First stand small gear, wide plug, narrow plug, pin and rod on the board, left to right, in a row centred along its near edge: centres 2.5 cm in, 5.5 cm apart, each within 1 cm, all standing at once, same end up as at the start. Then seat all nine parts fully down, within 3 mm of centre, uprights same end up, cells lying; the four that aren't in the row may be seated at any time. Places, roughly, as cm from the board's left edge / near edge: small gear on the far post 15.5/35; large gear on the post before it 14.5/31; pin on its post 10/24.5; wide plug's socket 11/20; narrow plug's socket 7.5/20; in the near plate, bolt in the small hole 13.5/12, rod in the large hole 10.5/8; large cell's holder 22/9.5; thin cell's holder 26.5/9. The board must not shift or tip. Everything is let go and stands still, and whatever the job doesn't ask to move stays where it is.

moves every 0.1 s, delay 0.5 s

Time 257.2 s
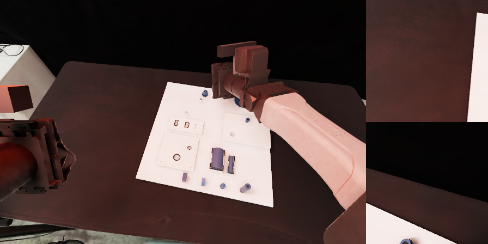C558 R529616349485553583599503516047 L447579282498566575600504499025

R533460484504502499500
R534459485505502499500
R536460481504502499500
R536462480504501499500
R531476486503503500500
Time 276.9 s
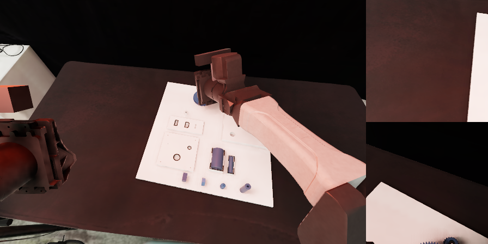C558 R513623348476555580596504527029 L447579282498566575600504499025

R501492499
R501492499
R501492499
R501492499
R501491500
R500489500
R500489500
R500488500
R500488501
R500487501
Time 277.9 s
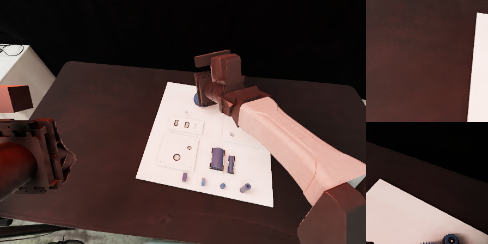C558 R514624348476556579596504526029 L447579282498566575600504499025

R500487501
R499486503504500501490
R498485505505500502490
R499486505505500502490
R499488503503500501490
R499490502
R499493502
R499495502
R499498502501500500490
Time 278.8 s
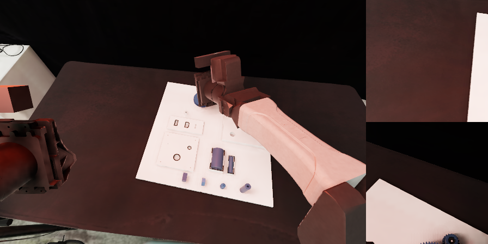C558 R514624348476555580596504526029 L447579282498566575600504499025

R500500501
R500502501
R500505501499500500490
R500507500
R500509500
R500512500498500499490
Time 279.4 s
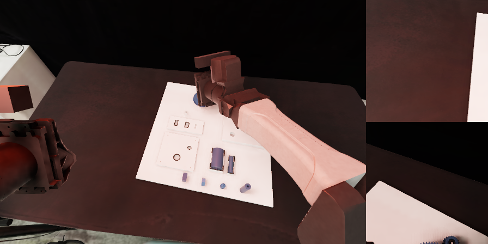C558 R513624349476554580597504526029 L447579282498566575600504499025

R500514500
R500516500
R500519500497499499490
R500521499497499499490
R500523499496500499490
R501526499496499498490
R501528499496499498490
R501531498495499498490
R501533498495500498490
R501535498494500498490
R501538497494500498490
R501540497494499498490
R500500500500500500490
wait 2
R500502500
R500515498497500499490
R500526496495500498490
R500533495494500498490
R501537495493500498490
R499537495494500498490
R498536496494499498490
R498537496494499498490
R498537497495499498490
R498537498495499498490
R498538498495499498490
R499539497494499498490
R500540496494499498490
R500539495493499498490
R501539494493499498490
R501540494493499498490
R501543493492499497490
R501545492491499497490
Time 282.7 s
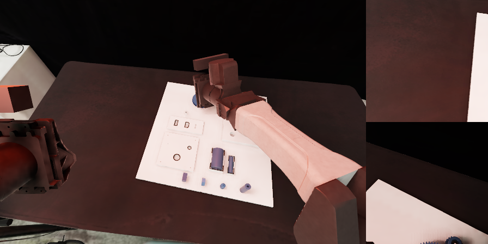C558 R513627349477554581597504526029 L447579282498566575600504499025

R501547492491499497490
R501546492491499497490
R501546492491499497490
R501546492491499497490
R501546492491499497490
R501546492491499497490
R501545492492499497490
R501545492492499497490
R501545492492499497490
R501532494494499498490
R501518496497500499490
